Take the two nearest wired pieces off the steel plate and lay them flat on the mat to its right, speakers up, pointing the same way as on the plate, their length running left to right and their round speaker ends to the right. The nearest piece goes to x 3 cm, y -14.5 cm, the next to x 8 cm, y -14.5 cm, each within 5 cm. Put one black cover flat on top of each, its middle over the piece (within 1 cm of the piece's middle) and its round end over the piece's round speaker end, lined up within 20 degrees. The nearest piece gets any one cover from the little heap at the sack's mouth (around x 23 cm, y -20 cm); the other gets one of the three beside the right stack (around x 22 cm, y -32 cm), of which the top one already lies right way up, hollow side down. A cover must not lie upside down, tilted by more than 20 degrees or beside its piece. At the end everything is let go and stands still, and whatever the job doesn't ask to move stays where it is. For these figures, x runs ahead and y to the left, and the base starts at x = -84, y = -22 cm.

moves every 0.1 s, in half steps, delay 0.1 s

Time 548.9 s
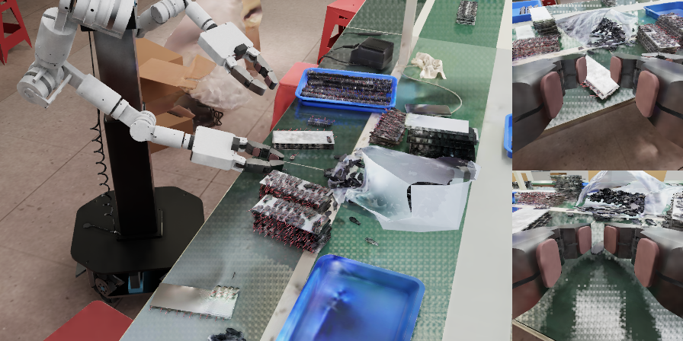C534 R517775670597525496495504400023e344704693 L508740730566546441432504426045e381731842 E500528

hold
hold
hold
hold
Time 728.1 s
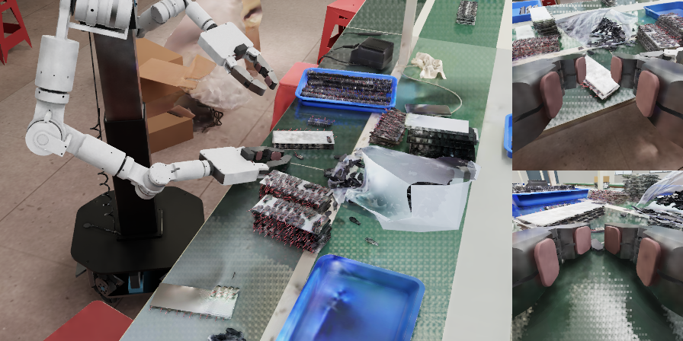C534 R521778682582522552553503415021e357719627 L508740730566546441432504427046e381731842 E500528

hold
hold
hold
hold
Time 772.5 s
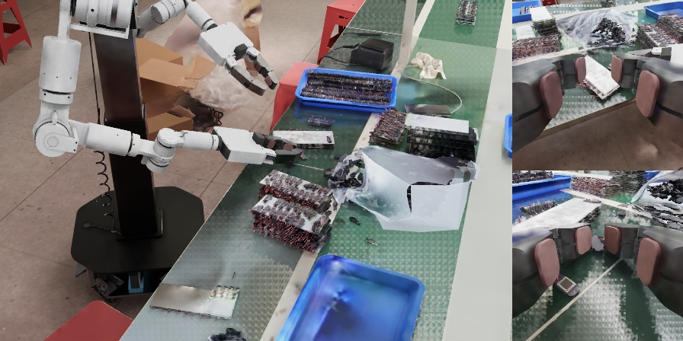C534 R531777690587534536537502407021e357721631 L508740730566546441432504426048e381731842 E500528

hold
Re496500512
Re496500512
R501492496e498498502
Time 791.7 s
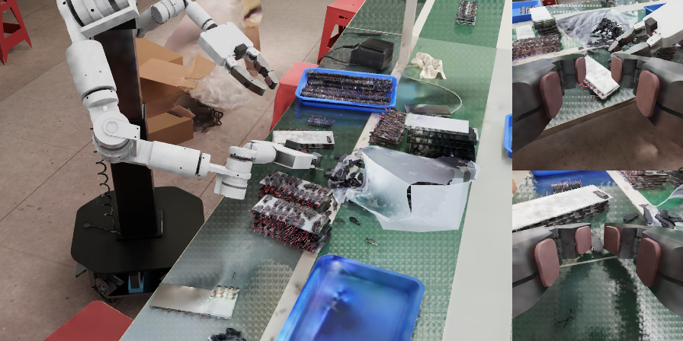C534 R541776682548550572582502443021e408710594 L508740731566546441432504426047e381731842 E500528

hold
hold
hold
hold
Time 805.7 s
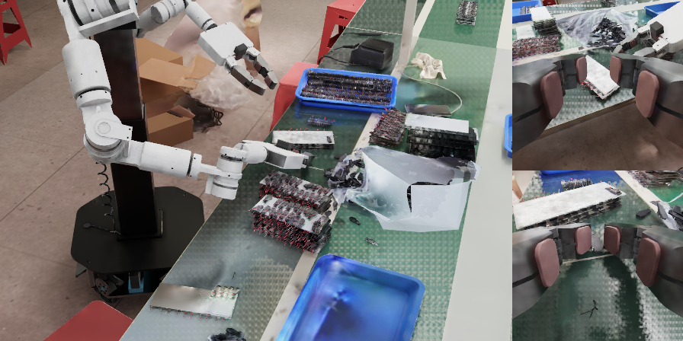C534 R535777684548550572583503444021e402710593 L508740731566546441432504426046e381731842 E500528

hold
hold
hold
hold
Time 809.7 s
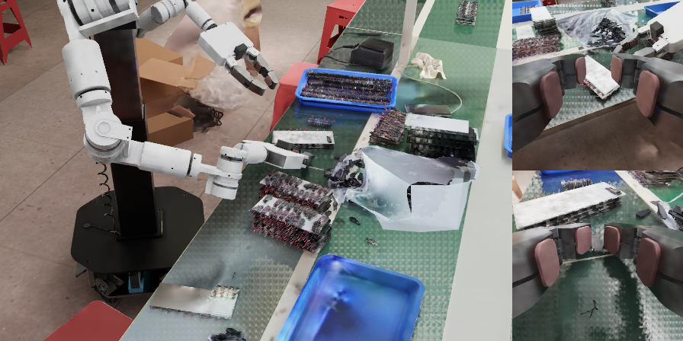C534 R535777684548550572583503444021e402710593 L508740731566546441432504426048e381731842 E500528

hold
hold
hold
hold
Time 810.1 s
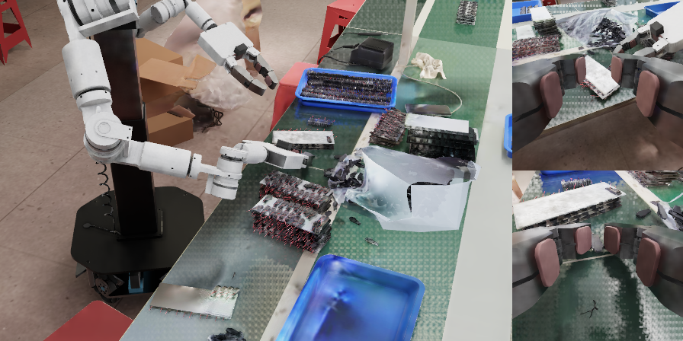C534 R535777684548550572583503444021e402710593 L508740731566546441432504426047e381731842 E500528

hold
hold
hold
hold
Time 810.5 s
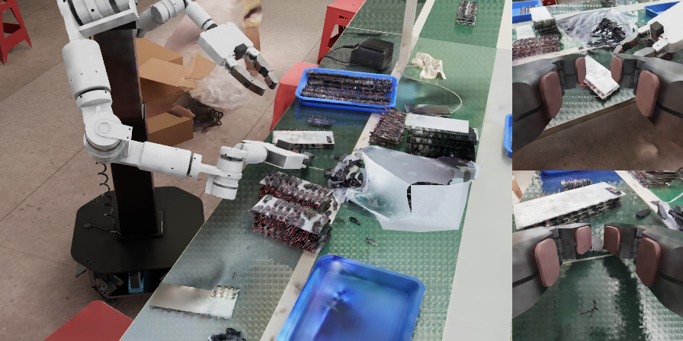C534 R535777684548550572583503444021e402710593 L508740731566546441432504426047e381731842 E500528

hold
hold
hold
hold
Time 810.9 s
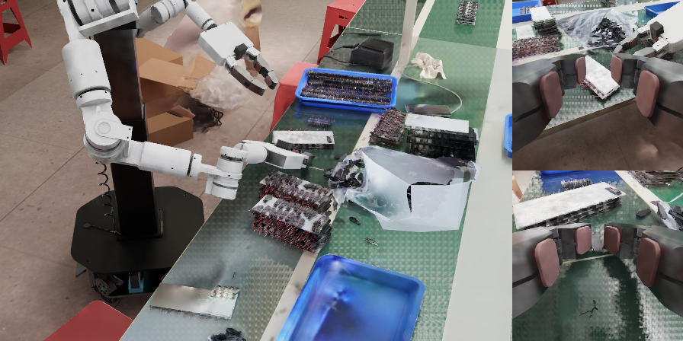C534 R535777684548550572583503444021e402710593 L508740731566546441432504426047e381731842 E500528

hold
hold
hold
hold
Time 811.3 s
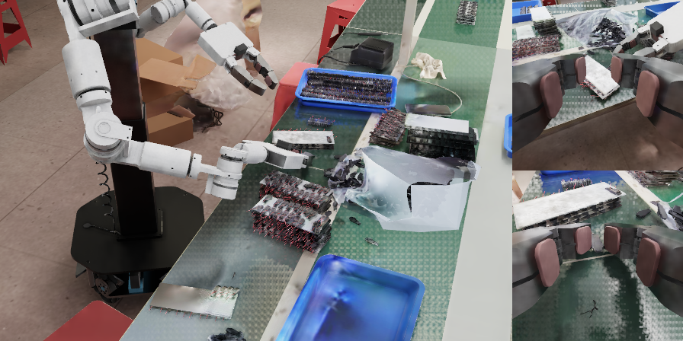C534 R535777684548550572583503444021e402710593 L508740731566546441432504426046e381731842 E500528

hold
hold
hold
hold
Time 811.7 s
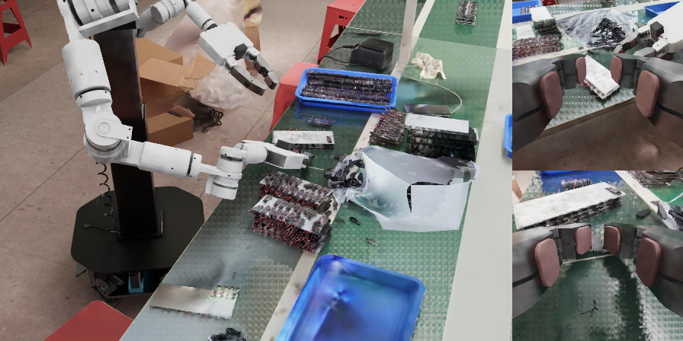C534 R535777684548550572583503444021e402710593 L508740731566546441432504426046e381731842 E500528

hold
hold
hold
hold
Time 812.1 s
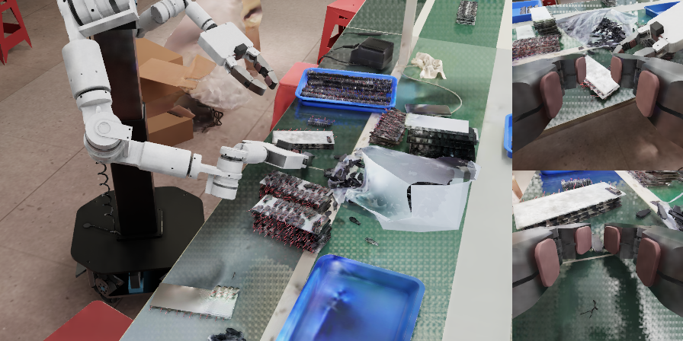C534 R535777684548550572583503444021e402710593 L508740731566546441432504426046e381731842 E500528

hold
hold
hold
hold
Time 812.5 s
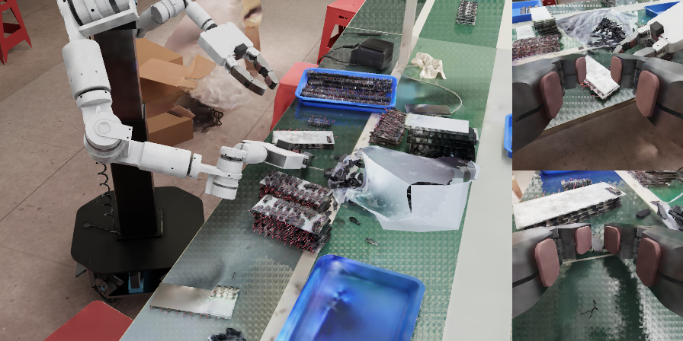C534 R535777684548550572583503444021e402710593 L508740731566546441432504426046e381731842 E500528

hold
hold
hold
hold
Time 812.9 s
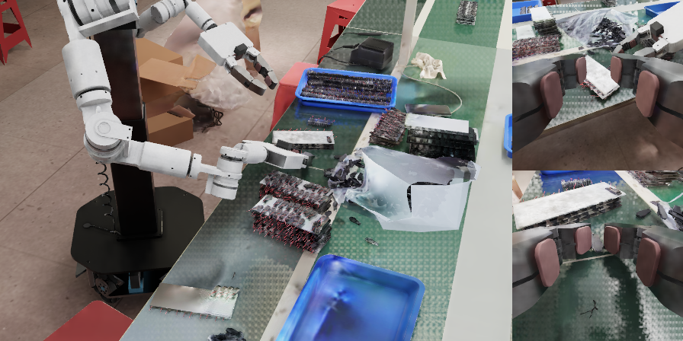C534 R535777684548550572583503444021e402710593 L508740731566546441432504426045e381731842 E500528

hold
hold
hold
hold
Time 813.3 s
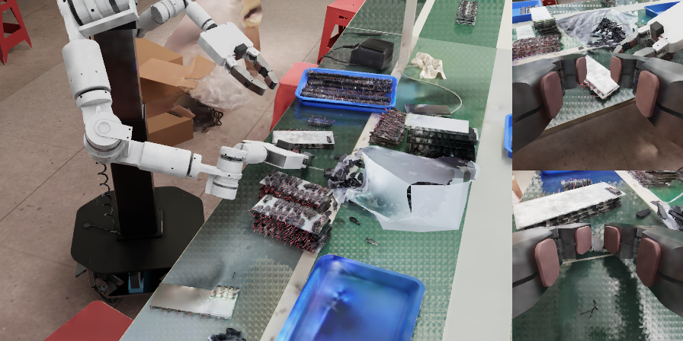C534 R535777684548550572583503444021e402710593 L508740731566546441432504426045e381731842 E500528

R500492502
R500482502
R494480497498514500500
R489482493498528500500
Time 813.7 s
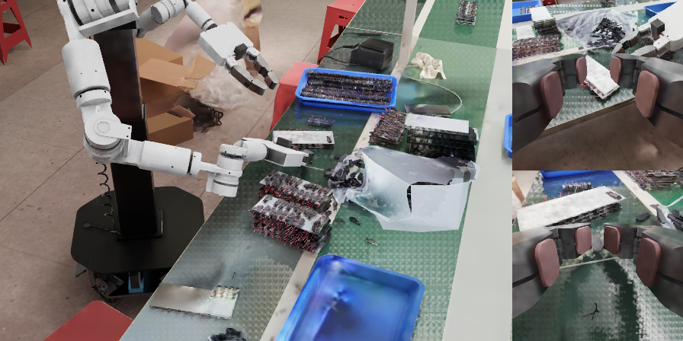C534 R535774684550549571581503441021e400709592 L508740731567546442432504426045e381731842 E500528

R475490493500532500500
R473494492500534500500
R469498494500536500500
R467498494500534500500
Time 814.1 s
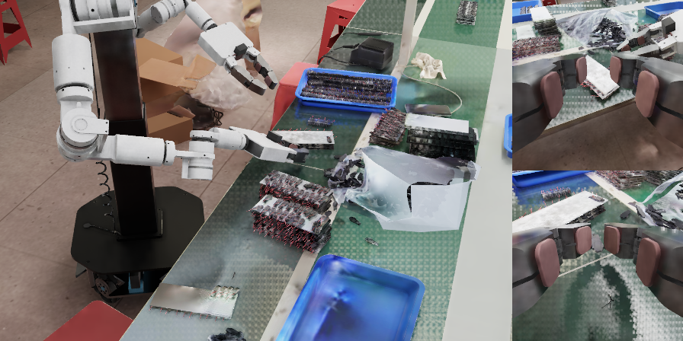C534 R533771681567549556563503422021e386704587 L508740731566546441432504426045e381731842 E500528

R474502501498516500500
R482500500498514500500
R485498494500524500500e426546575
R480500497500522500500
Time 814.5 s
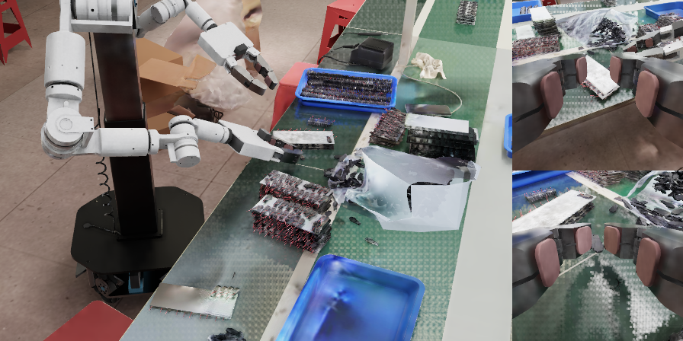C534 R529771679576550543548502412021e375704590 L508740731566546441432504426045e381731842 E500528

R482504496502522500500
R487502494502522500500
R484502498502520500500
R488500498502518500500
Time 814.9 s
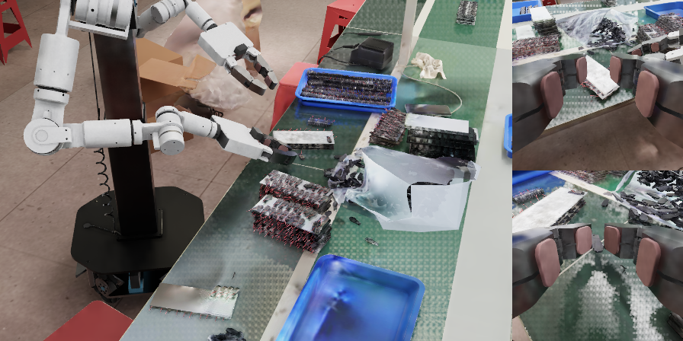C534 R525772678581550530534502406021e360713610 L508740730566546441432504426045e381731842 E500528

R488504498502516500500
R490502499500516500500
R490504499500514500500e462510596
R494502501502514500500
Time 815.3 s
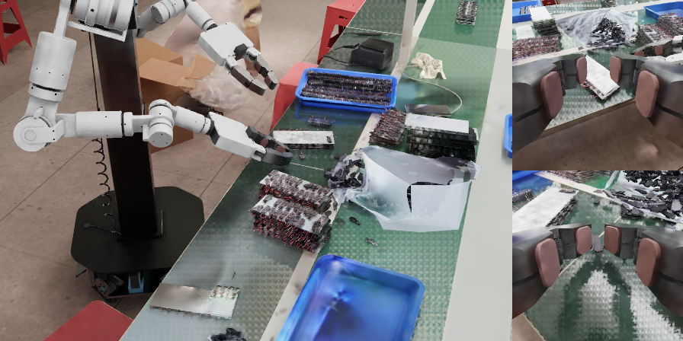C534 R523773677584550520523501403021e351716628 L508740730566546441432504426046e381731842 E500528

R492506499502514500500
R494502499502510500500
R496504499502508500500
R498504500500506500500
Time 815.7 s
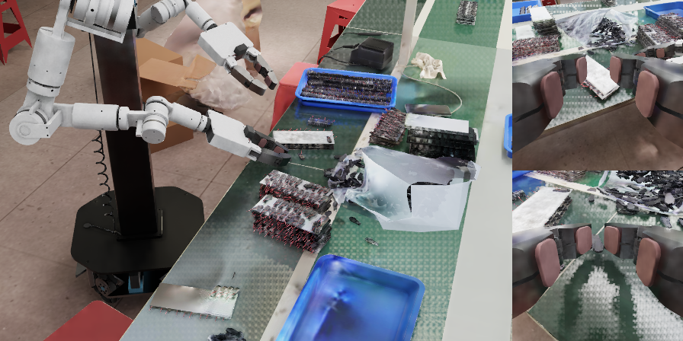C534 R522774677586550514515502401021e346717643 L508740730566546441432504427046e381731842 E500528

R496504501500506500500
R498504500
R498504500502506500500
R498506500500506500500e492494549
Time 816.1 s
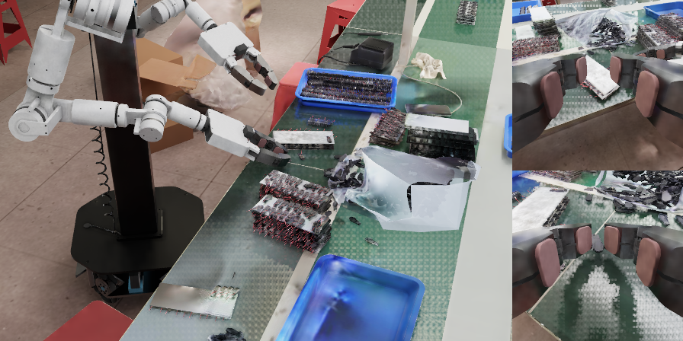C534 R521774677586549510511502401021e345716650 L508740730566546441432504427046e381731842 E500528

R496504501500506500500e491494551
R496506499502506500500
R498506500502506500500
R498506500500506502500
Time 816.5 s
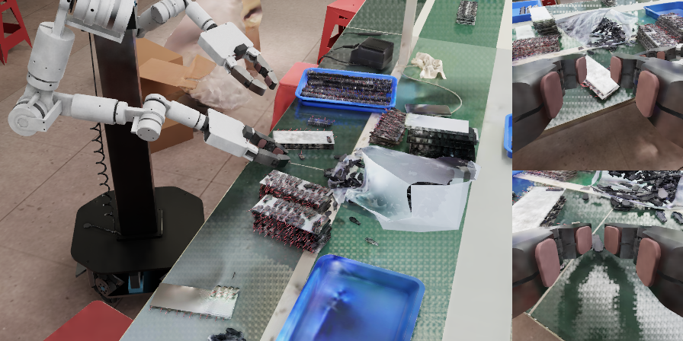C534 R521775676587549507507502400021e343715657 L508740730566546441432504427047e381731842 E500528

R498504500500506500500
R498502500
hold
Re500496518
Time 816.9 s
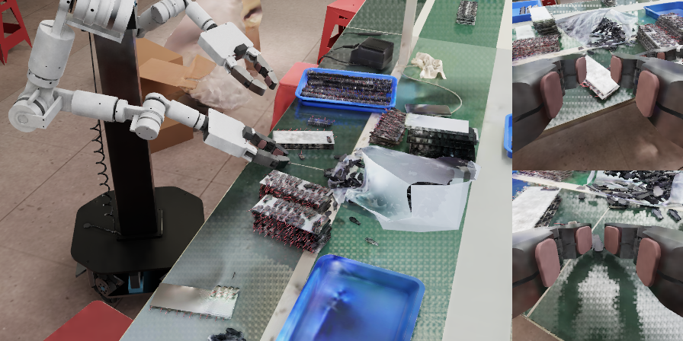C534 R521776676587549504503502400021e342714662 L508740730566546441432504427047e381731842 E500528

Re500496518
hold
hold
hold
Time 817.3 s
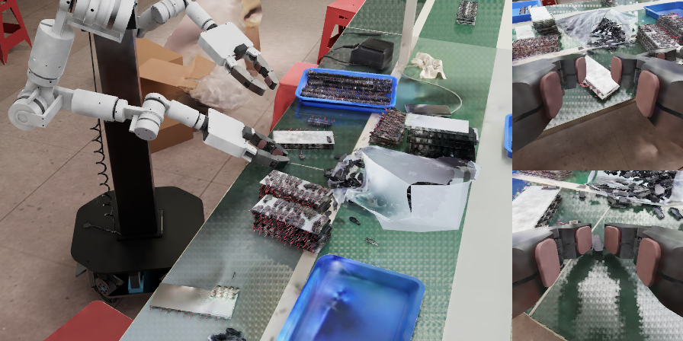C534 R520776676587549504503503400021e342714664 L508740730566546441432504427047e381731842 E500528

hold
hold
hold
hold
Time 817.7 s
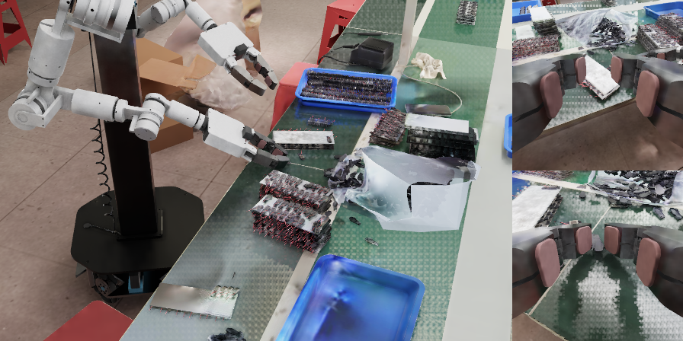C534 R520776676587549504503502400021e342714664 L508740730566546441432504427048e381731842 E500528

hold
hold
hold
hold
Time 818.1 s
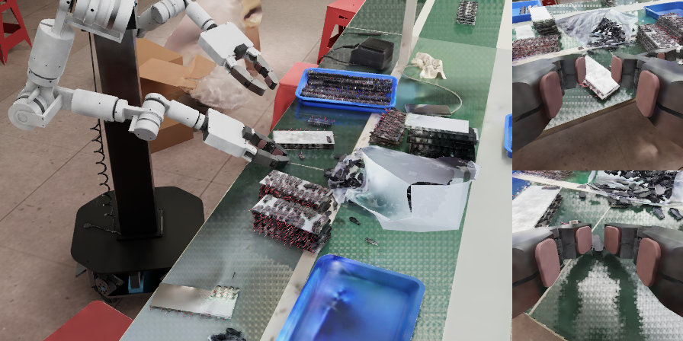C534 R520776676587549504503502400021e342714664 L508740730566546441432504427048e381731842 E500528

hold
hold
hold
hold
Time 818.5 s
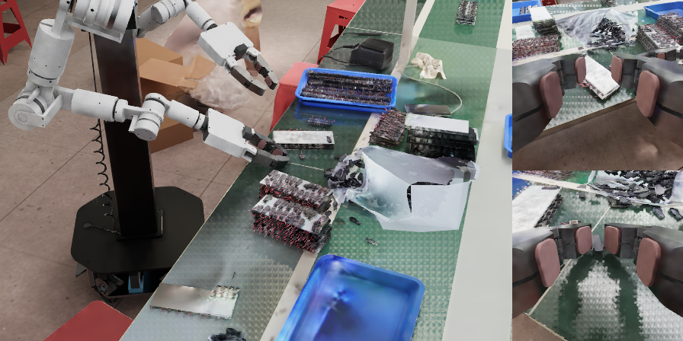C534 R520776676587549504503502400021e342714664 L508740730566546441432504427048e381731842 E500528

hold
hold
hold
hold
